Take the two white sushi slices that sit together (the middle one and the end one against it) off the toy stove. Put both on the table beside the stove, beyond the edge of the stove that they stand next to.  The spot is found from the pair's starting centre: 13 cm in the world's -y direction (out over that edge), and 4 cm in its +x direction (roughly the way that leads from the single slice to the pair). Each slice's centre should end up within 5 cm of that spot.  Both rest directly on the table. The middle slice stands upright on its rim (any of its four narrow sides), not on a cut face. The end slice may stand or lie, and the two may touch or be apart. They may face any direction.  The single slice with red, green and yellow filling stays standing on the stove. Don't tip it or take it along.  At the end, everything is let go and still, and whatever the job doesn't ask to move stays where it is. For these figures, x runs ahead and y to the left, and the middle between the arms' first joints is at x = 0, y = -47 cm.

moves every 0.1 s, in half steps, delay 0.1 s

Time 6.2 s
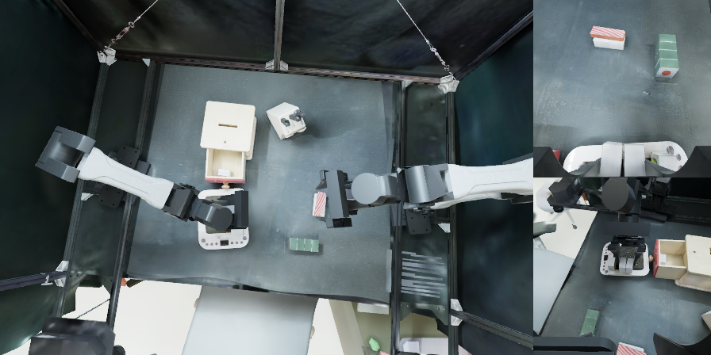C580 R531700273425565493490500600074 L480746272568574502502501400044

L498486500
L500484500
L500486500
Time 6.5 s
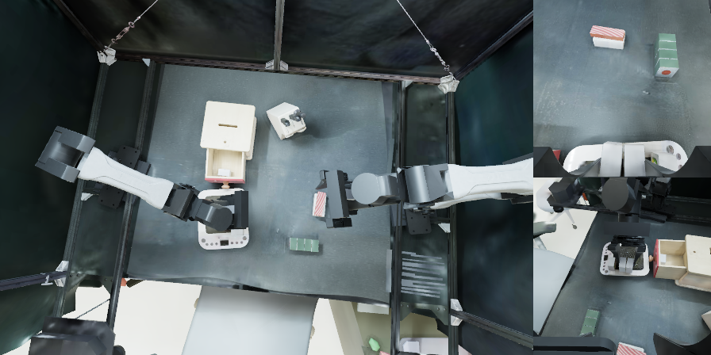C580 R531700273425565493490500600074 L480746272568574502502501400044

L500488500
L500494500
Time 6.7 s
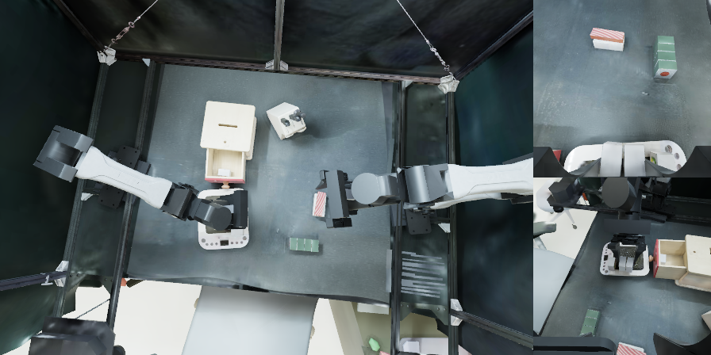C580 R531700273425565493490500600074 L480745272568573502502501400044

hold
hold
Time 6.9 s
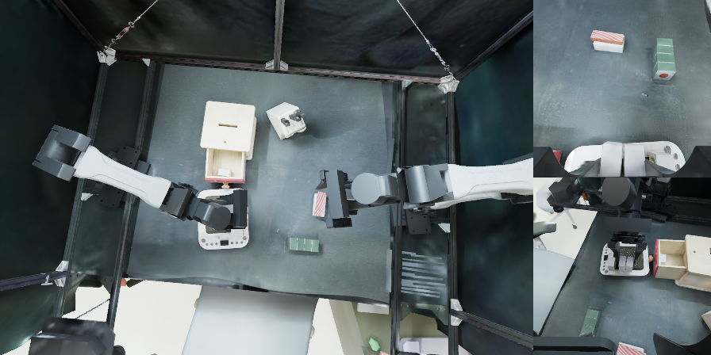C580 R531700273425565493490500600074 L480744272569573501502500400044

hold
L529500508
L557498514
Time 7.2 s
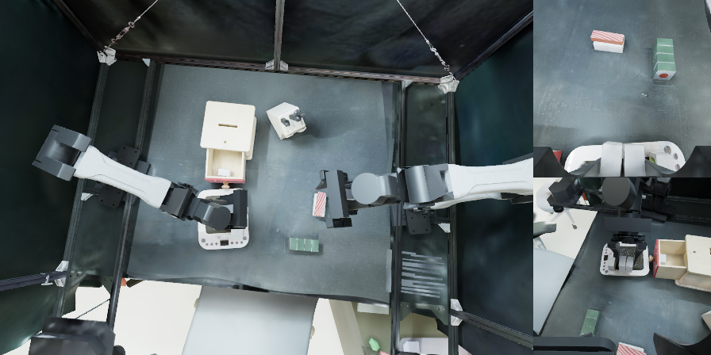C580 R531700273425565493490500600074 L480744272569573501502500400044

L555500510
L557520510
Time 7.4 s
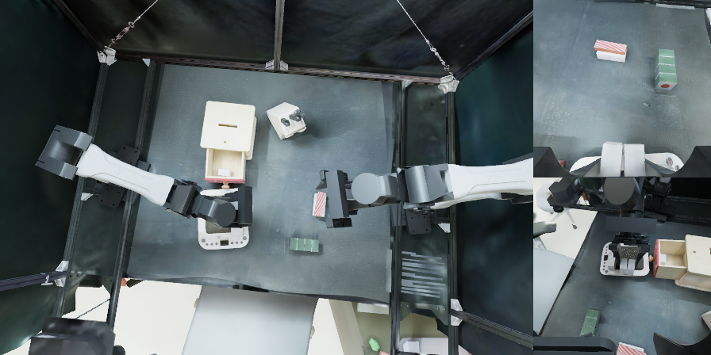C580 R531700273425565493490500600074 L485741273571571502503499400044

L559536510503504508500
L559538510503502508500
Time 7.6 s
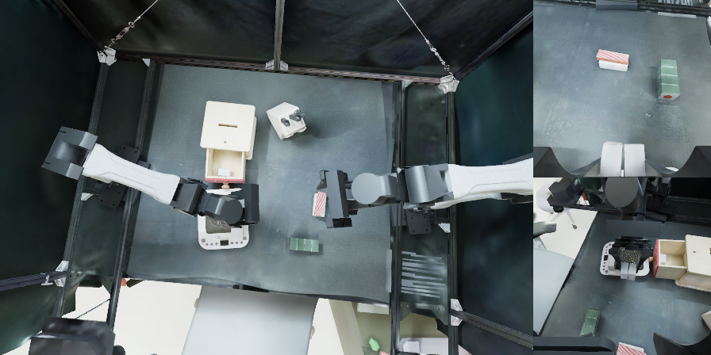C580 R531700273425565493490500600074 L490741274571570502503499400044

L561544511502502506500
L565550511502504506500
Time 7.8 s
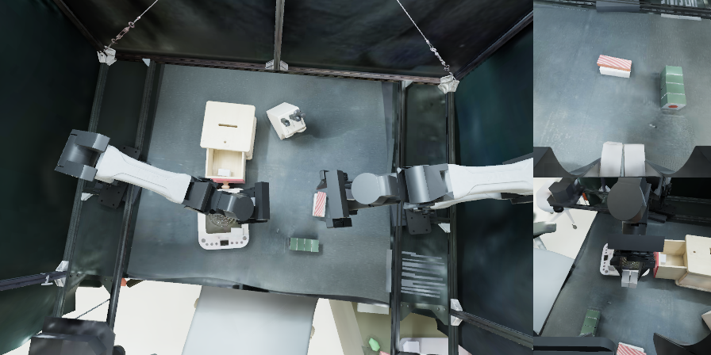C580 R531700273424565493490500600074 L496742276571571502504499400044

L557550510502504506500
L547560509502504506500
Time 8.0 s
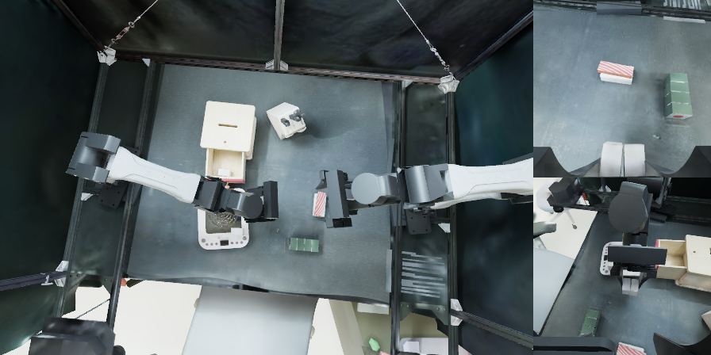C580 R531700273424565493490500600074 L502744277570571502504500400044

L538562503500504506500
L536564501500502506500
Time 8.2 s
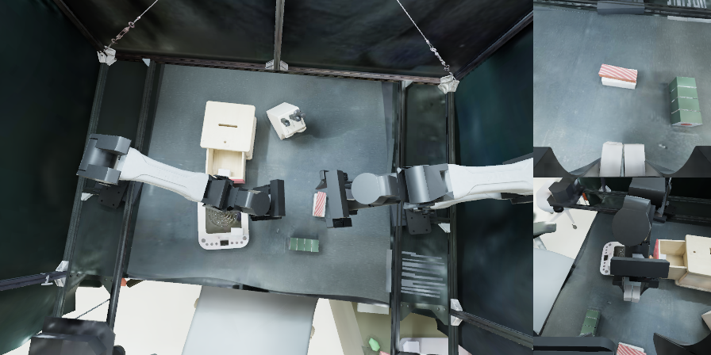C580 R531700273424565493490500600074 L506747278571571502503500400044

L528562502500502506500
L520554501
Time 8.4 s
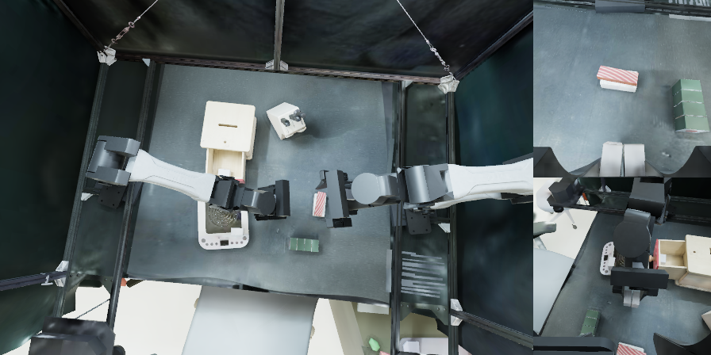C580 R531700273424565493490500600074 L508749278570571502503499400044

L514550499
L510548499
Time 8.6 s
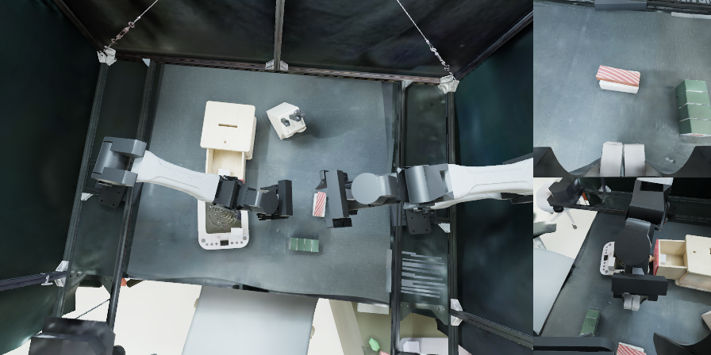C580 R531700273424565493490500600074 L509752278570571501503499400044

L508548499
L506550500502500506500
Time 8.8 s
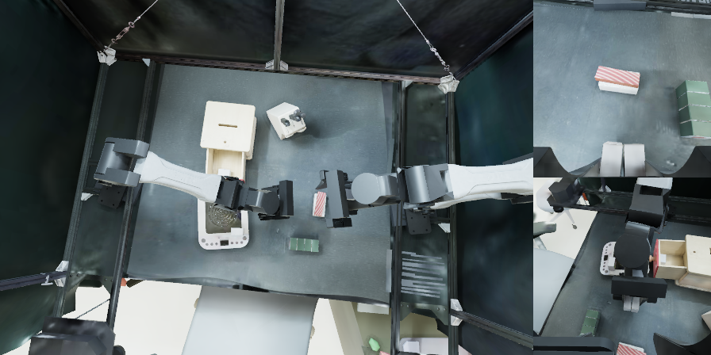C580 R531700273424565493490500600074 L510752278570571501502499400044

L504550500502500506500
L504550500
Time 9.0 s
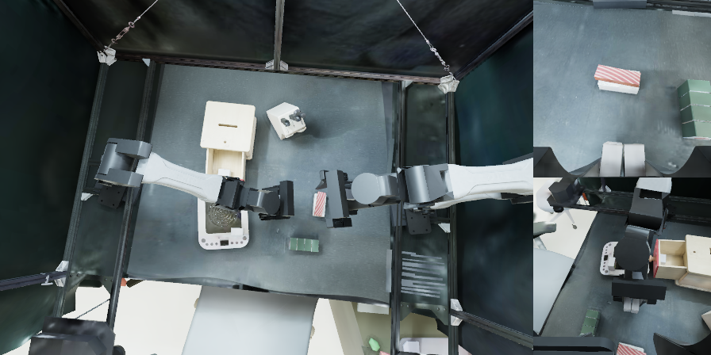C580 R531700273424565493490500600074 L510754278570571501502499400044

L504546502
L502542502
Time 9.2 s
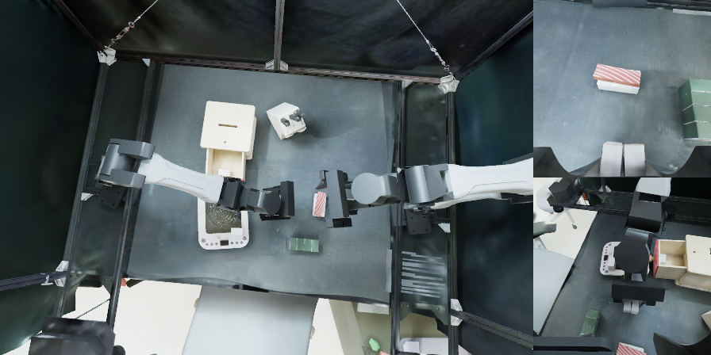C580 R531700273424565493490500600074 L511755278570571501502499400044

L500538502
L500534500
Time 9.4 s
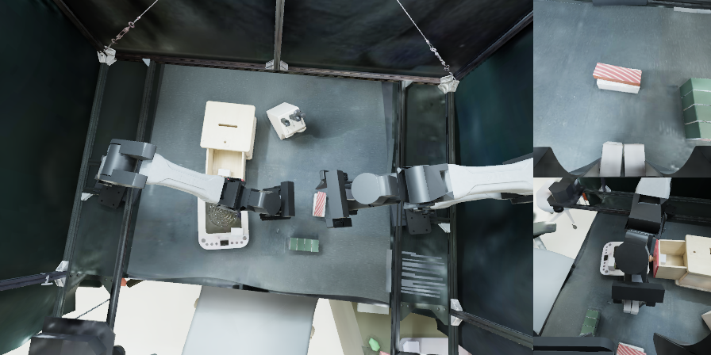C580 R531700273424565493490500600074 L511756278570571501502499400044

L500534500
L500534500
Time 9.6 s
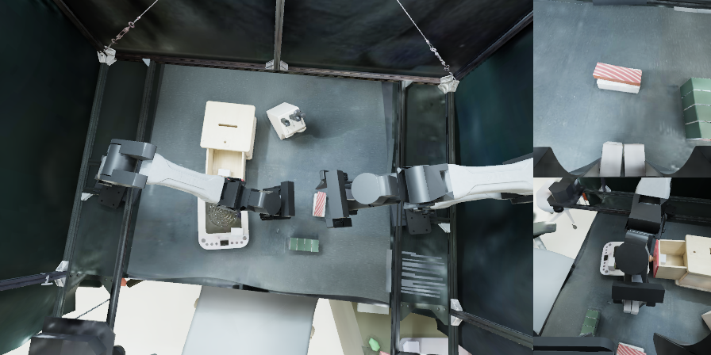C580 R531700273424565493490500600074 L511756278570571501502499400044

L498530500
L498518500
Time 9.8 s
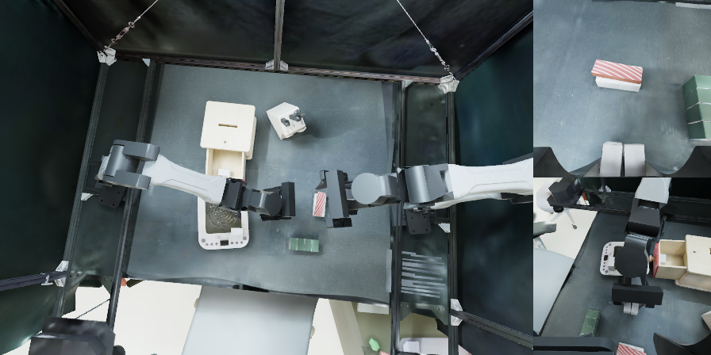C580 R531700273424565493490500600074 L511759278569572502502500400044

hold
hold
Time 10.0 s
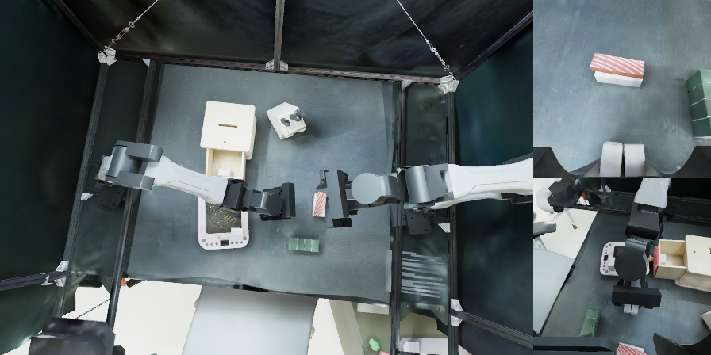C580 R531700273424565493490500600074 L510760279568573502502500400044

hold
hold
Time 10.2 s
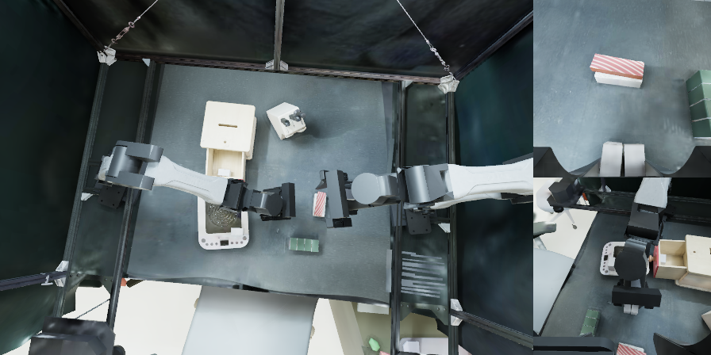C580 R531700273424565493490500600074 L511760279568573502502500400044

L502498498500500500517
L500498498500500500517
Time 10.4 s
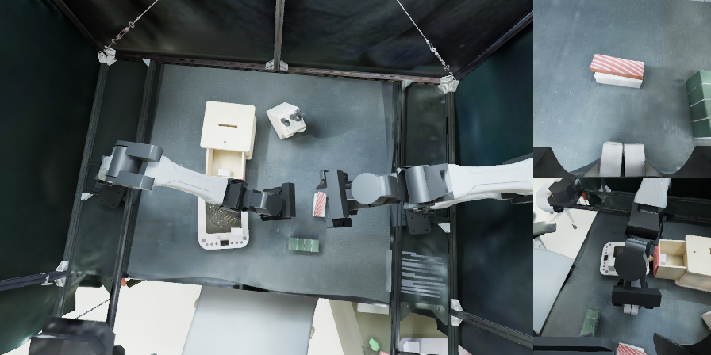C580 R531700273424565493490500600074 L511760278569573502502500400047

L500500500500500500511
L496504500
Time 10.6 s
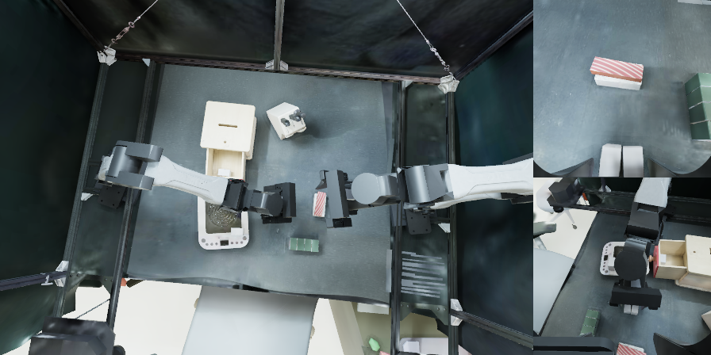C580 R531700273424565493490500600074 L511760278569572502502500400061

L496504500
L496504500
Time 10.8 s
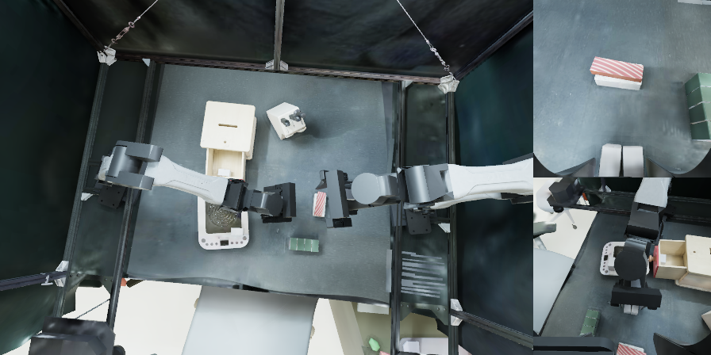C580 R531700273424565493490500600074 L511760278569572502502500400059

L496504500
L484488499500500500509
L472472500500500502509
L450446500500500502509
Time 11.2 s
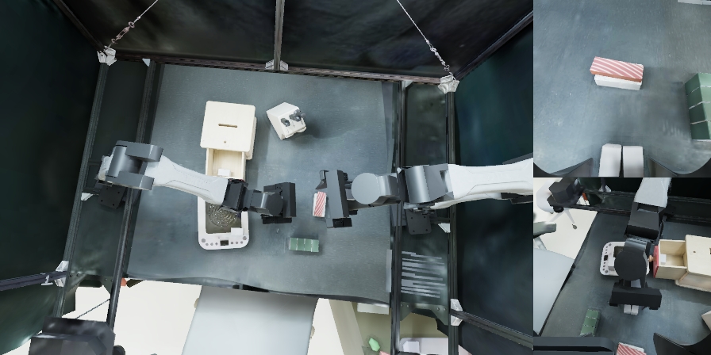C580 R531700273424565493490500600074 L511760278569573502502500400067

L434418501500500500505
L454420497498500494500
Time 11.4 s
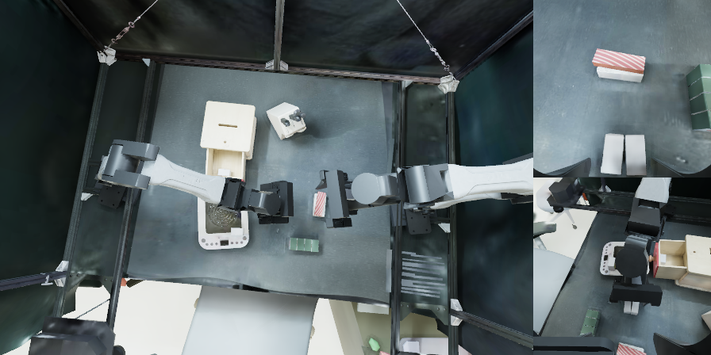C580 R531700273424565493490500600074 L507758279566575502502501400072

L477442492497500490500
L482478495
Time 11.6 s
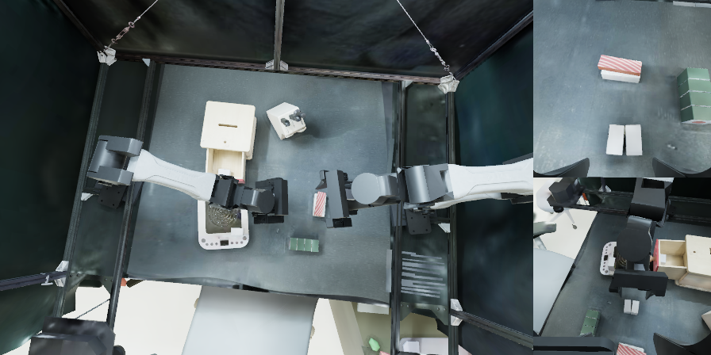C580 R531700273424565493490500600074 L505751279569573501502500400074

L478500498
L480498498
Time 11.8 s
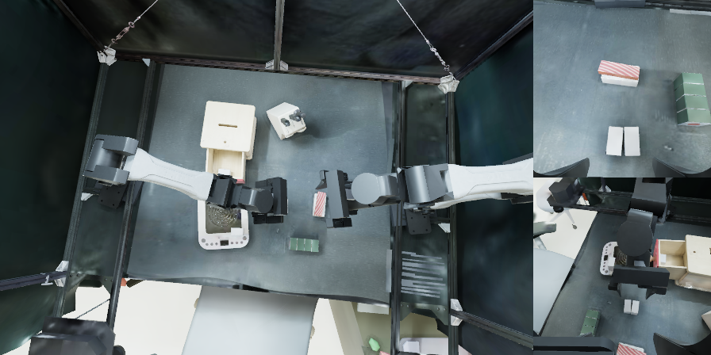C580 R531700273424565493490500600074 L505750279569572501502500400074

L484494497
L488490497
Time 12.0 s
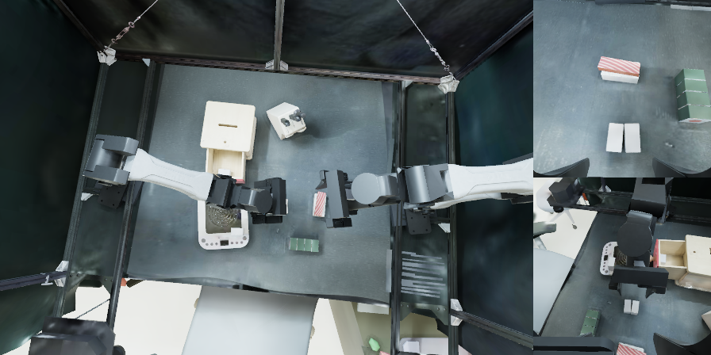C580 R531700273424565493490500600074 L504751279568573501502500400074

L496486498
L500488500
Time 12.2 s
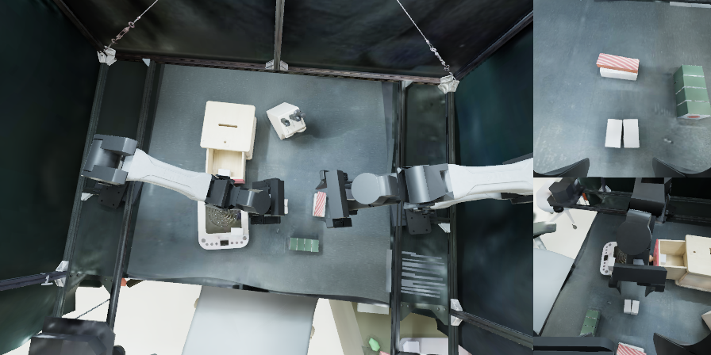C580 R531700273424565493490500600074 L503750278569573501501500400074

L498494502
hold
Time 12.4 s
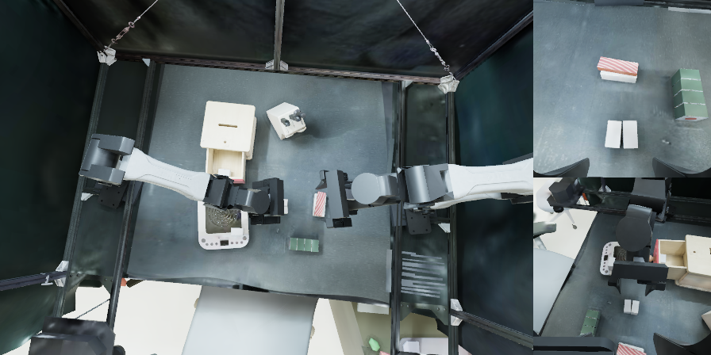C580 R531700273424565493490500600074 L503749279569572501502500400074

hold
hold
